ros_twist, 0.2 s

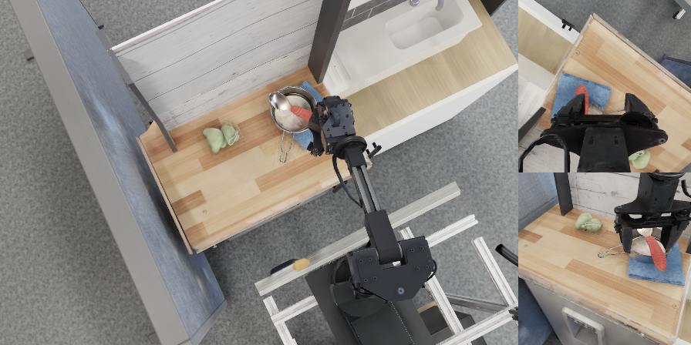R 275 -73 105, -1 2 -100, -56 83 2, 55. Camera 128 138 1053, 15 -7 -99, -46 -89 0

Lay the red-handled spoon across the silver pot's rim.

twist: {linear: {x: -0.031, y: -0.004, z: 0.005}, angular: {x: 0.00, y: 0.00, z: 0.00}}
gripper: {position: 0.056}
